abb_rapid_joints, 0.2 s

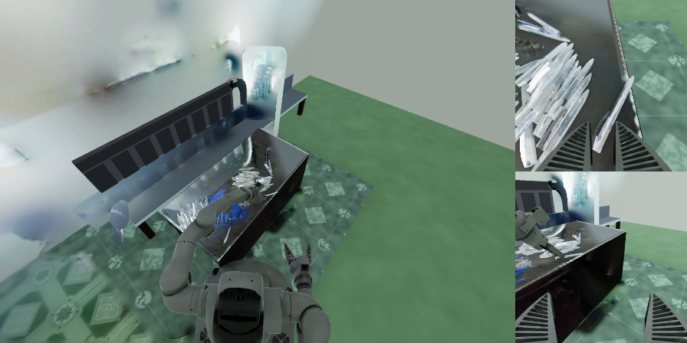R joints -128 6 8 -163 2 -17 9, 337 -257 165, 93 1 -38, 1 -100 1, 119. L joints -27 5 104 -40 -91 30 -2, 748 -64 20, 51 -38 -77, -60 -80 0, 29. Camera -119 -40 1316, 64 2 -76, 6 -100 2
T_ROB_R: MoveAbsJ [-128.1,6.5,7.6,-163.4,2.1,-17.2,9.1], vmax, fine, tool0;
T_ROB_R: g_MoveTo 118.9;
T_ROB_L: MoveAbsJ [-26.7,5.4,103.6,-39.5,-91.1,30.5,-1.8], vmax, fine, tool0;
T_ROB_L: g_MoveTo 29.2;

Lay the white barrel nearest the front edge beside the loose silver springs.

T_ROB_L: MoveAbsJ [-26.5,5.1,103.7,-39.0,-91.0,30.3,-2.2], vmax, fine, tool0;
T_ROB_L: g_MoveTo 30.9;
